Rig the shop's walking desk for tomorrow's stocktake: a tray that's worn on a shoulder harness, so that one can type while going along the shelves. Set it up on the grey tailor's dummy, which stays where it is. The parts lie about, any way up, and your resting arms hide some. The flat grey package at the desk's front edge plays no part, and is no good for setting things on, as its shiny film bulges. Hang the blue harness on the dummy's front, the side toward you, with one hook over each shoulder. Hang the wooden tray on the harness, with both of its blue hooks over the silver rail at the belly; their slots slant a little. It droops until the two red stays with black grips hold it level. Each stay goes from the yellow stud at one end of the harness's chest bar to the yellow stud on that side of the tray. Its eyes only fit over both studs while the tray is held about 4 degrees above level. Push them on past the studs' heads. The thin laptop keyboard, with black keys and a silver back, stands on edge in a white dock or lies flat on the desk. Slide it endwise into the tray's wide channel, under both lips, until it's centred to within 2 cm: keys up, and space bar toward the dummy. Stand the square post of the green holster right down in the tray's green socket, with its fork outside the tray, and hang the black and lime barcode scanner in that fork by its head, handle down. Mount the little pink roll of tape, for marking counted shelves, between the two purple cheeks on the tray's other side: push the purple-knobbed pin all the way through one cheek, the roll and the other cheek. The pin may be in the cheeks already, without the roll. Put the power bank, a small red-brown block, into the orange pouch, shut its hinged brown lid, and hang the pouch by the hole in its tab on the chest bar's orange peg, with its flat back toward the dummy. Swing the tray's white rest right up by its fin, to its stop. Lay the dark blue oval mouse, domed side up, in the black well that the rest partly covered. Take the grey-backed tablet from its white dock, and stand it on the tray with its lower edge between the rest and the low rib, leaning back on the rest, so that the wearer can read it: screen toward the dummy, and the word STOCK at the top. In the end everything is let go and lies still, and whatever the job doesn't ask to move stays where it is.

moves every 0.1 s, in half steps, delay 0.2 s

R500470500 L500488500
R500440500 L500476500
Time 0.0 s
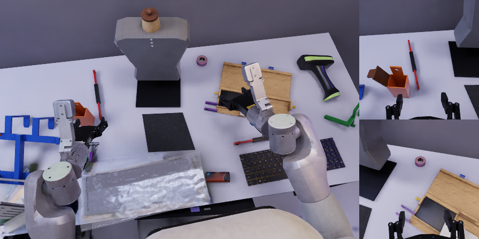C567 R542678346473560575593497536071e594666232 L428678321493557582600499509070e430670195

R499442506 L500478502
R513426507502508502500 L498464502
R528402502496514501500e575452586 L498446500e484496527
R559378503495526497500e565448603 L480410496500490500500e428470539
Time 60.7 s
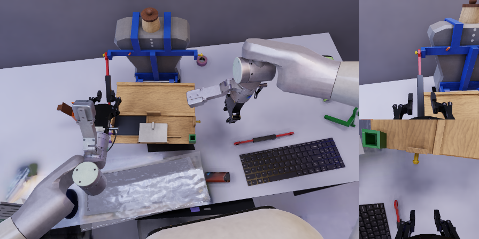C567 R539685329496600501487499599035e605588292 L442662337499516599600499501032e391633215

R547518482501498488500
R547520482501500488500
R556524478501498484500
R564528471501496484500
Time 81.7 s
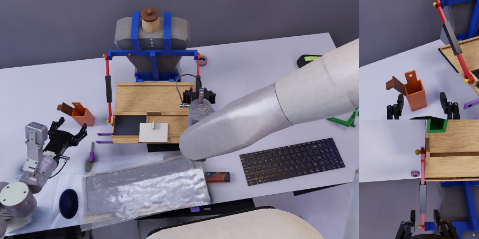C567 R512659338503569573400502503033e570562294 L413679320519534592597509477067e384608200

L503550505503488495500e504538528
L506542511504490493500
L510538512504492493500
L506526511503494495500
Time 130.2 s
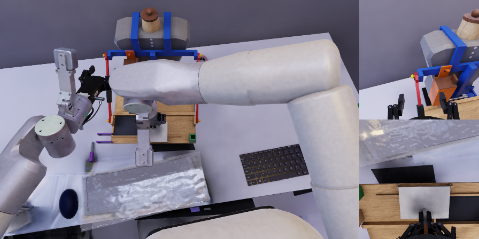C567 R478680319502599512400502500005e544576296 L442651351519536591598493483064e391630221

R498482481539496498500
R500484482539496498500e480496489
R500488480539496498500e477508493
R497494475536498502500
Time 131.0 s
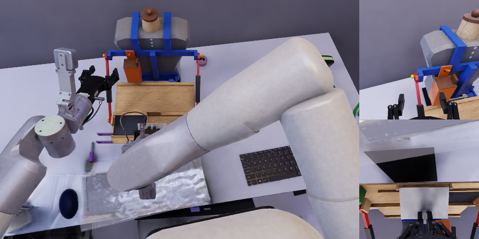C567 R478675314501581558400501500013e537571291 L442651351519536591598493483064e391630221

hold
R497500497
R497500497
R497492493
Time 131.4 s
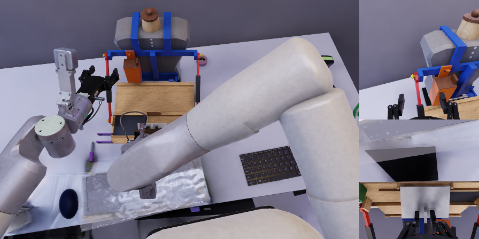C567 R478675314501581558400502500019e537571291 L442651351519536591598493483064e391630221

R498482489
R498482502481500502500
R500488520465500500500
R499486541462504504500
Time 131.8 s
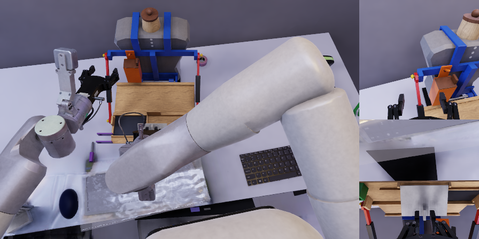C567 R477673312501583555400502499019e538571291 L442651351519536591598493483064e391630221

R500488539462504504500e551526528
R500502539473504502500
R500518539481506502500
R501528515490504500500
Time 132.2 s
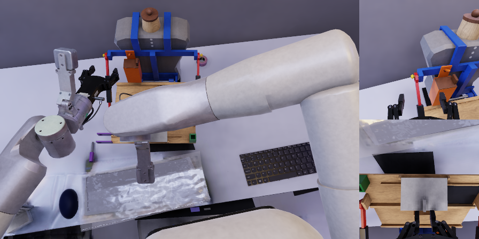C567 R477671318501595532400502498019e547573296 L442651351519536591598493483064e391630221

R502528498
R500506473
R501482459
R498476452
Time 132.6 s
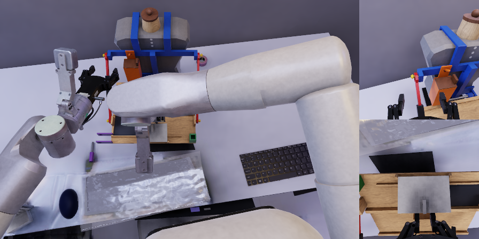C567 R478675321501596527400501501019e548577298 L442651351519536591598493483064e391630221

R498482461
R499488467
R500492482
R500498484
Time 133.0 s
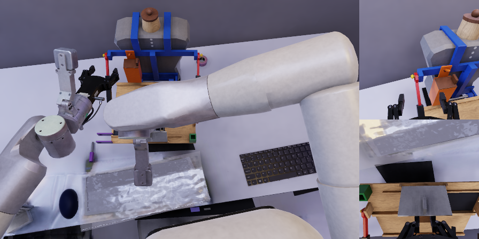C567 R478672313502596526400501500019e548574297 L442651351519536591598493483064e391630221

R500500482
R498502479e493486492
R498502481e493486492
R501500486
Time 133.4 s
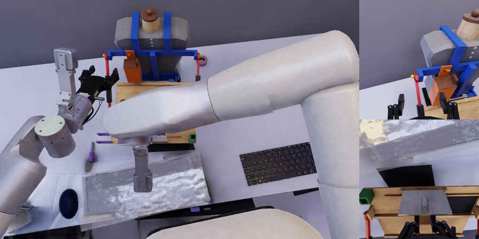C567 R477672309501596526400501500019e548573296 L442651351519536591598493483064e391630221

R501500484
R499500485
R498500489
R499500494
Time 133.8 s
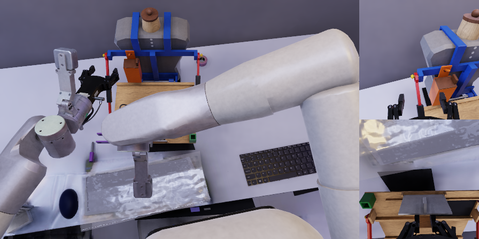C567 R478672306502596527400501500019e547572295 L442651351519536591598493483064e391630221

hold
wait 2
R498482500
R498468502
R498458500
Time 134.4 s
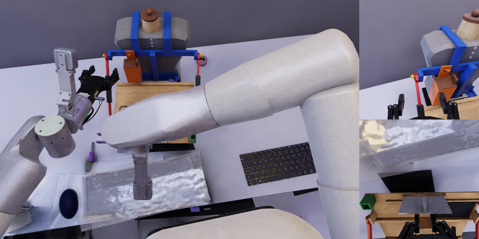C567 R478672306502596526400502500019e547572295 L442651351519536591598493483064e391630221

R500456498
R500472498
R500490502
hold
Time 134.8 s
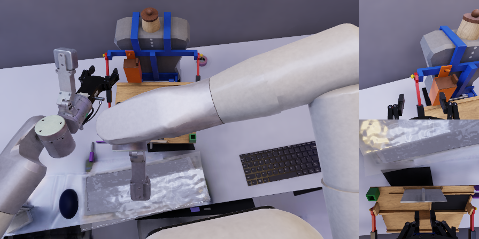C567 R477665305501597526400501500019e548568294 L442651351519536591598493483064e391630221

hold
L492512480492498500506
L482524459484496500506
L473530445479496502500
L472532441479494502500
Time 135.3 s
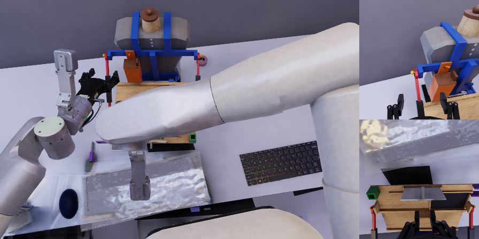C567 R477664305501596526400501500019e549568294 L442653348518540590598492484067e391629220

L470532440479494504500
L481522457483496502500
L478520458484496500500
L477528446479496502500
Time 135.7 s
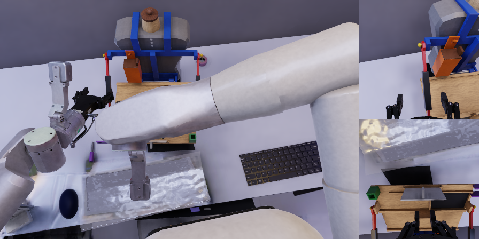C567 R477664305501596526400501500019e549568294 L437660337515553583599490489069e388625213

L468532440479494504500
L478520458485496501500
L479522456483496502500
L475528445479494502500
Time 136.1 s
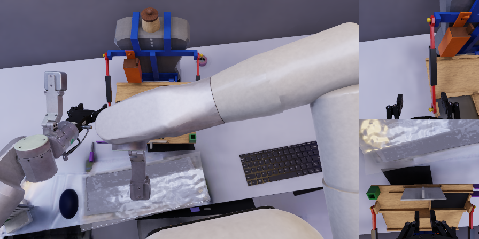C567 R477664305501596526400501500019e549568294 L433666326512564575599489493069e386620208

L473530439479494502500
L479522456485496503500
L479522456483496502500
L478528444477494501500
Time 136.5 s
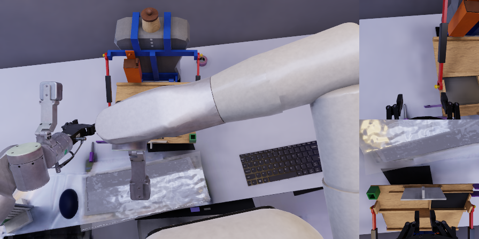C567 R477664305501596526400501500019e549568294 L428671316510574566599489498069e385616203

L471532436477494503500
L481524455485496503500
L479524454483496502500
L478528442477494501500
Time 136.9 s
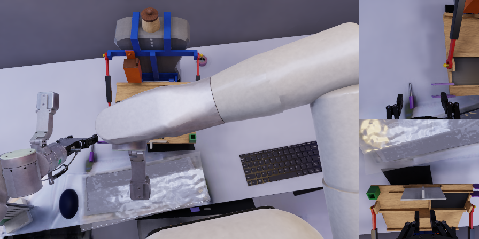C567 R477664305501596526400501500019e549568294 L424676305507583555599490503069e385612199

L471532436477492503500
L481522455483496502500
L482522453482496500500
L478526444479494502500
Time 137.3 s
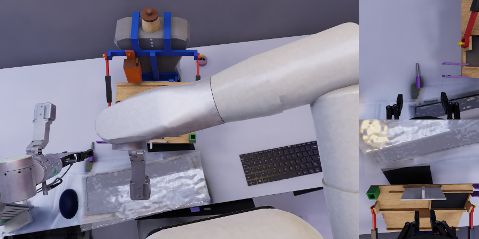C567 R477664305501596526400501500019e549568294 L420682295504590543599492508069e385609196

L469532436477494503500
L481522455484496500500
L479522454483494502500
L476528441477494501500
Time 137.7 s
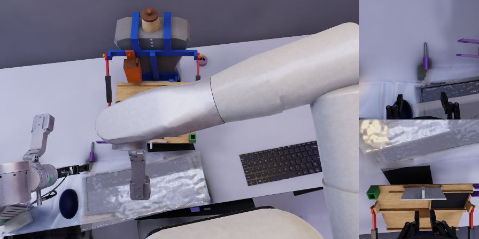C567 R477664305501596526400501500019e549568294 L417687284503595530599493512069e385607194

L475530437475494501500
L479520454483494502500
L485518464487496501500
L485520464487496501500
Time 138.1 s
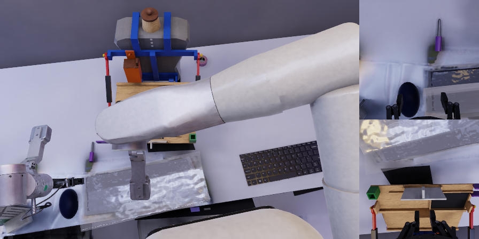C567 R477664305501596526400501500019e549568294 L413692273501599516598496517069e385605193

L485518466487496501500
L490514471489498502500
L491512477492498500500
L492510482492498500500
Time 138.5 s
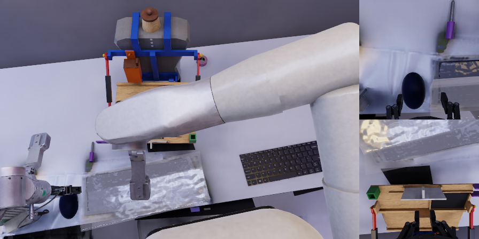C567 R477664305501596526400501500019e549568294 L411695267501600508598498519069e385605192

L491508484494498501500
L495508487494498501500
L495508485494498501500
L497508487496498499500
